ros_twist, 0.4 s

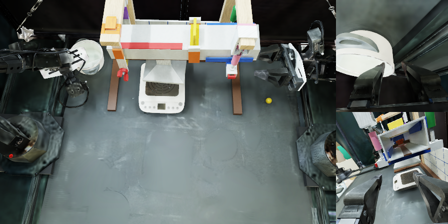R 203 -198 215, 0 99 13, 95 4 -30, 60. L 288 383 49, 46 17 -87, -47 88 -8, 34. Camera -183 23 836, 36 2 -93, 5 -100 0

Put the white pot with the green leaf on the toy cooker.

right_twist: {linear: {x: 0.000, y: 0.000, z: 0.000}, angular: {x: 0.00, y: 0.00, z: 0.00}}
right_gripper: {position: 0.060}
left_twist: {linear: {x: 0.004, y: 0.001, z: -0.008}, angular: {x: 0.00, y: 0.00, z: 0.00}}
left_gripper: {position: 0.033}
